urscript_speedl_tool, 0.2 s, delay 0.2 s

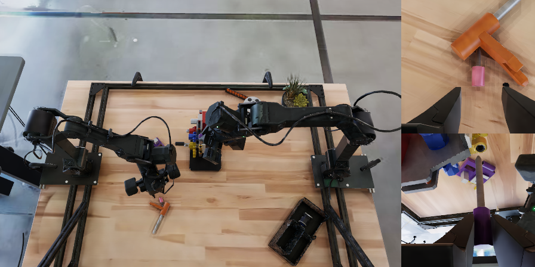R 4 797 344, -59 79 17, -26 1 -96, 11. L -152 991 212, 19 85 -50, -93 -1 -38, 27. Camera 1030, 0 91 41, 100 0 0

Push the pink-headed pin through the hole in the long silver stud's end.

speedl(in_tool([0.000, 0.000, 0.000, 0.00, 0.00, 0.00]), a=5) # right
rq_move(255) # right
speedl(in_tool([0.002, -0.002, 0.027, 0.00, 0.00, 0.00]), a=5) # left
rq_move(169) # left
